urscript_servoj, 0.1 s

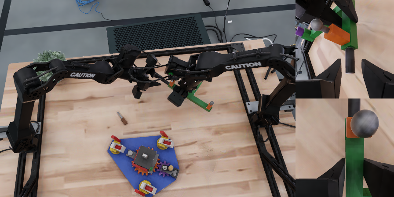R joints -21 96 60 -40 6 18, 144 -152 68, 18 18 -97, 75 -66 2, 20. L joints 29 122 75 14 28 74, 189 -73 82, -7 -86 -51, -51 47 -72, 22. Camera -247 8 884, 41 -3 -91, -10 -99 -2
servoj([-0.3658, 1.6695, 1.0515, -0.7057, 0.0966, 0.3214]) # right
rq_move(191) # right
servoj([0.5062, 2.1371, 1.3167, 0.2448, 0.4945, 1.2997]) # left
rq_move(184) # left

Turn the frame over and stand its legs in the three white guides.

servoj([-0.3614, 1.6309, 1.0085, -0.6466, 0.0695, 0.2957]) # right
rq_move(230) # right
servoj([0.5319, 1.9887, 1.1313, 0.3612, 0.5498, 1.3859]) # left
rq_move(129) # left
